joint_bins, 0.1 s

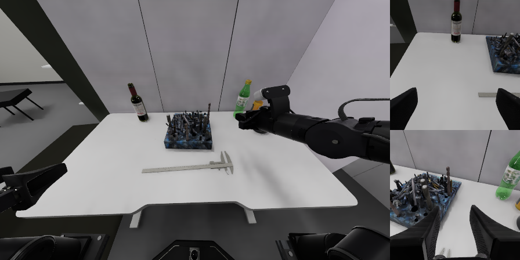R joints 22 70 -30 4 -10 -5, 331 -182 232, 85 33 -40, 36 -93 0, 37. L joints 1 1 -27 0 60 -3, 116 309 253, 86 3 -51, 5 -100 3, 99. Camera 17 -11 456, 73 0 -68, 0 -100 0

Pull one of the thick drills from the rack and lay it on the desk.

131 142 127 127 114 129 93 128 128 128 128 128 128 255
